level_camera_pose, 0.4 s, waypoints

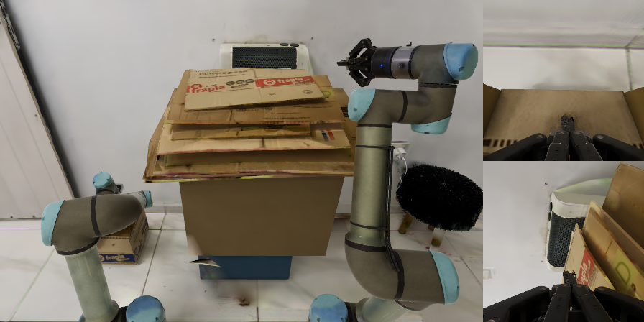R 296 266 895, -55 26 80, 14 97 -21, 1. L -571 1079 1094, 0 95 30, 100 0 0, 0. Camera 1213, 0 56 83, 100 -1 0
R574566474445526580514597479001 L357770524500595530600500500000

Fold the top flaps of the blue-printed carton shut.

R574566474445526580515597479000 L357778518500595530600500500000
